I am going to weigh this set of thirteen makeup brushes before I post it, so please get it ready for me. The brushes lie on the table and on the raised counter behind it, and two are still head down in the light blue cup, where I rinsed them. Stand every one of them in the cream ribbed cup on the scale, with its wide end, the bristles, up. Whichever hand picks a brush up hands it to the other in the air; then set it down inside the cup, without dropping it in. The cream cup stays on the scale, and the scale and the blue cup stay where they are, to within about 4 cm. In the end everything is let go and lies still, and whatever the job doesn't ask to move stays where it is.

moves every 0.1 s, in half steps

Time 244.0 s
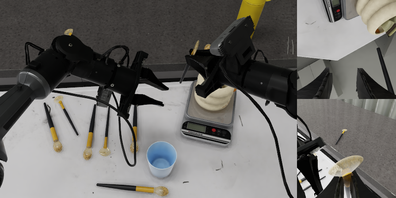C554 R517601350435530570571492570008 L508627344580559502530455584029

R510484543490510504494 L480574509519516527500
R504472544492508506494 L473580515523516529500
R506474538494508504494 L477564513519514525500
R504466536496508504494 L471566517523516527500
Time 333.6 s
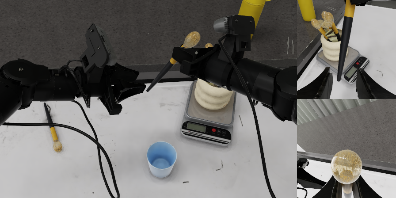C554 R511595349437530572575545547012 L495613342583542536539502408029

R528502533503496480490 L437538527473478513500
R540492540503498476490 L428546535469470515500
R546486542505500474490 L424546543469468515500
R548478540505502476490 L426544547469466515500
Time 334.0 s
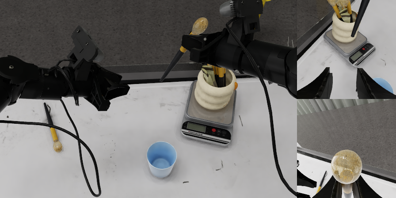C554 R516591354438534571578534552012 L485618345575554538552489415029

R550474538505504478490 L426546547469466515500
R552468538505506482490 L426550547469464517500
R552464538505508482490 L424552549471462517500
R554462539505508482490 L422550548473460517500
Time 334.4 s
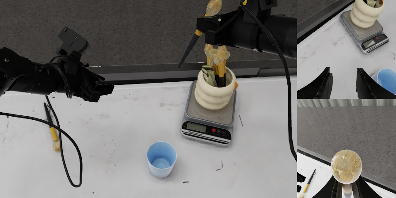C554 R522585357441537572581524554012 L477624349566565539564479426029

R554462539505510482490 L420548546473460515500
R558470541505510480490 L420546544475460515500
R560476543503512478490 L420546544475460515500
R558496547499512478490 L420546542477460517500
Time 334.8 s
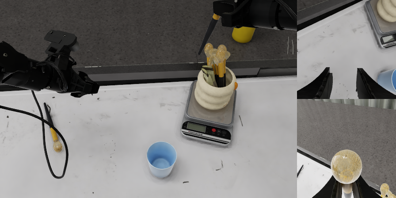C554 R530579362447544573584511554012 L466630353552576538580472447029

R556512549495514478490 L420546540477460517500
R556528549493514480490 L418546538479458517500
R556536551493516480490 L418544536479458517500
R558532547495518482490 L418544532481458517500
